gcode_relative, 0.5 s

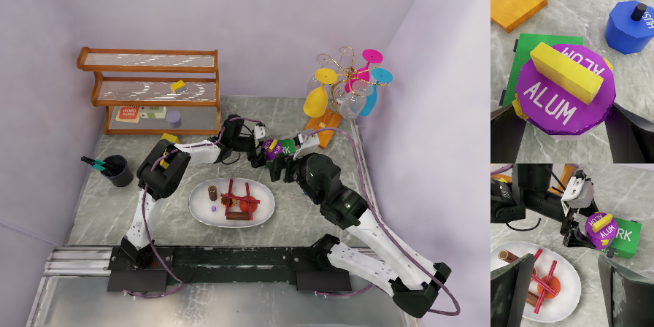R 244 -136 289, 87 41 -29, 40 -91 -10, 70. L 382 -129 92, 8 -96 -28, -99 -10 5, 78. Camera -156 5 976, 48 -4 -87, 0 -100 5

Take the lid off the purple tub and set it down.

T1 G91 G1 X48.2 Y95.6 Z-71.8 A-10.7 B8.9 C13.0 S70.1
T2 G91 G1 X-46.1 Y101.4 Z-7.1 A-0.9 B1.6 C-12.4 S37.1
